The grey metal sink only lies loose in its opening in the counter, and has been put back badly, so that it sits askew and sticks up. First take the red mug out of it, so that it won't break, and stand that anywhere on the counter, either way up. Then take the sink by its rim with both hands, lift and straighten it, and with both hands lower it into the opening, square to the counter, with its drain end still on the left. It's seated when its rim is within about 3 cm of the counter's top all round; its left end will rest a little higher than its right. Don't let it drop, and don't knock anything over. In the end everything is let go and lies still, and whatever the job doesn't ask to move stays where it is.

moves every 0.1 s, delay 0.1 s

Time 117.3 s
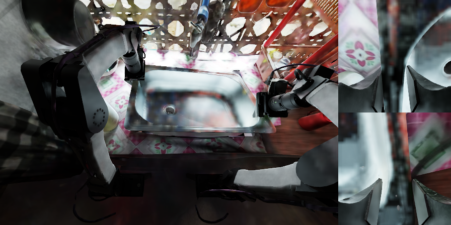C564 R602623306510593535599492492049 L459617345491596526600508503033

R504493508503499498490 L497504504
R504493508503499498490 L497504504
R504493508503499498490 L497504504
R502493506504500497490 L499504507503500500490
R500494504505502497490 L502503510504501497490
R500491506507502496490 L503505516507502496490
R500491508509503494490 L505507521509503494490
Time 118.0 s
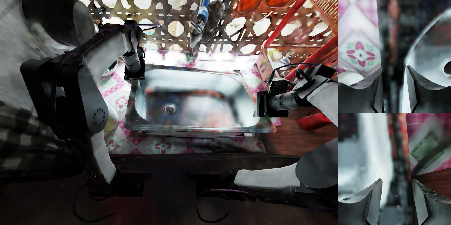C564 R602621307511593536599491491049 L459617345492596527600508503033

R500495509510503494490 L506510525511504493490
R499499511511503493490 L506513526512504493490
R501501510508502494490 L506513521510504494490
R502501510508502494490 L507512520510504494490
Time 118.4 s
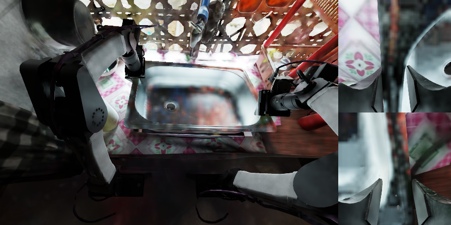C564 R601619307516589542598488488049 L459618350496594533600504501033

R503501511509502494490 L508510520510504494490
R503500511509502494490 L508509522511504494490
R504499512509501494490 L508508521511504494490
R504498514509501494490 L509507521511503493490
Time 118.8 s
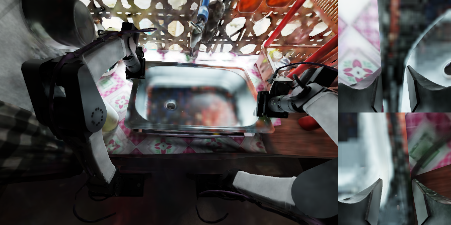C564 R600619307519587545598486485048 L459621352499593537600502500033

R504499514509501494490 L509507522511503493490
R504499514510501493490 L509506523511504493490
R504498513509501494490 L509504521511503494490
R505498513508501494490 L510504519509503494490
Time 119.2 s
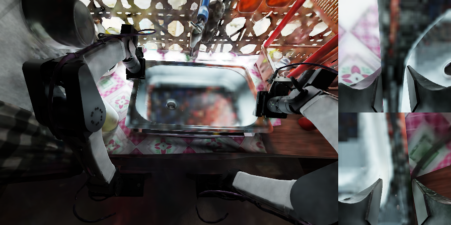C564 R600619308521585548598485484048 L459622354500592540600500499033

R506497513507500494490 L510503516508503494490
R506498512506500495490 L509502516508502495490
R506498512506500495490 L509503515508502495490
R506498512506500495490 L509502515508502495490
